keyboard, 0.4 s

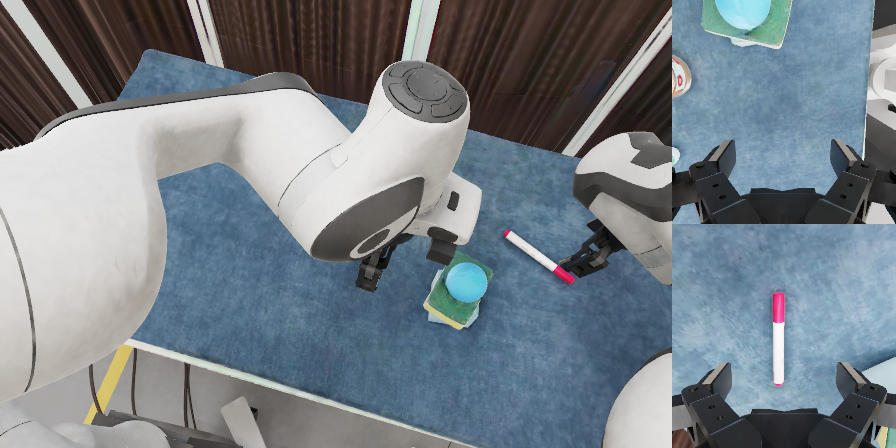R 395 738 315, -17 98 14, -66 -1 -75, 85. L 58 627 258, -3 100 0, -34 -2 -94, 78. Camera 860, 0 90 43, 100 0 0

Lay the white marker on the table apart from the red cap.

R> a1 f12 s1 e1 x1 L> d1
